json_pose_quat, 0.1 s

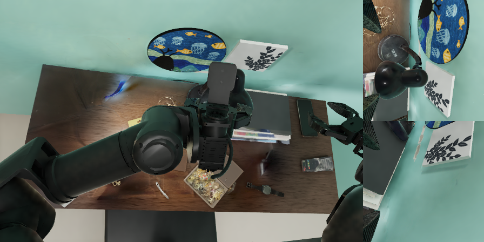R 382 -435 213, 76 32 -57, 38 -93 -2, 95. L 351 -44 319, 56 -39 -73, -23 -92 31, 94. Camera 148 196 885, 25 -23 -94, -6 -97 22
{"right": {"position": [0.382, -0.435, 0.213], "rotation": [0.100, -0.869, -0.165, -0.455], "gripper": 0.095}, "left": {"position": [0.351, -0.044, 0.319], "rotation": [0.187, 0.929, -0.062, 0.313], "gripper": 0.094}}

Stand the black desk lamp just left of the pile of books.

{"left": {"position": [0.340, -0.027, 0.321], "rotation": [0.188, 0.928, -0.081, 0.310], "gripper": 0.095}}
